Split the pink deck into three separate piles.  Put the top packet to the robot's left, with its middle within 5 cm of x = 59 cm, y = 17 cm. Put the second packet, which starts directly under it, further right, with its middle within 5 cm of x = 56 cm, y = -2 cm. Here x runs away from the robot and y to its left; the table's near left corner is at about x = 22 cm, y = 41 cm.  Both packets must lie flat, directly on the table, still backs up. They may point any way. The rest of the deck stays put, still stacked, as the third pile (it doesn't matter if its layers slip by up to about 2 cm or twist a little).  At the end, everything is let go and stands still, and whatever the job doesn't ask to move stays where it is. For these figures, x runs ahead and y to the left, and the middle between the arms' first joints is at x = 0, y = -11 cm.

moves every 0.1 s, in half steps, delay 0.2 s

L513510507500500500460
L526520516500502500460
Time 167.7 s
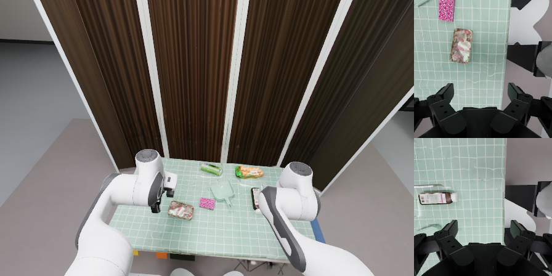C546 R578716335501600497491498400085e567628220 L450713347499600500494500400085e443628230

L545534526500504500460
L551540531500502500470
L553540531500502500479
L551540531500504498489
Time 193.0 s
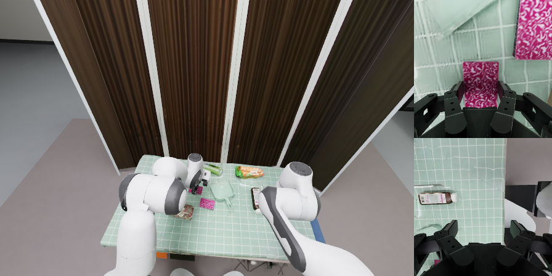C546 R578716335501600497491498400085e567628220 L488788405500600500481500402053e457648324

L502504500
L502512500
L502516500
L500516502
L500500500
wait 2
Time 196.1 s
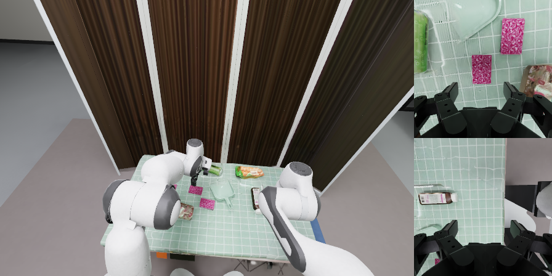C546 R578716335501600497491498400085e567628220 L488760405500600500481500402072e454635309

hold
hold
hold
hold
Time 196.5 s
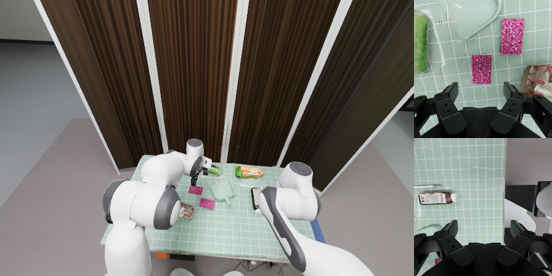C546 R578716335501600497491498400085e567628220 L488760405500600500481500402072e454635309

hold
hold
hold
hold
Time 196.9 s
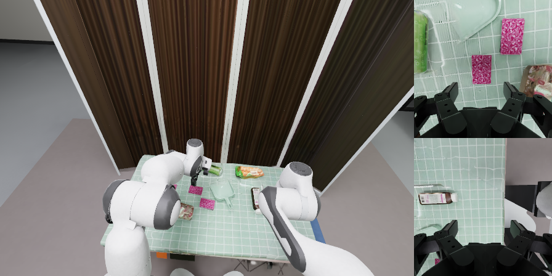C546 R578716335501600497491498400085e567628220 L488760405500600500481500402072e454635309

hold
hold
hold
hold
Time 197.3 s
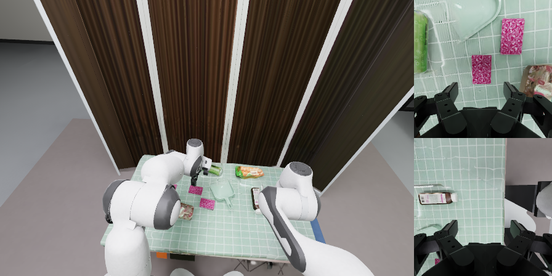C546 R578716335501600497491498400085e567628220 L488760405500600500481500402072e454635309

done
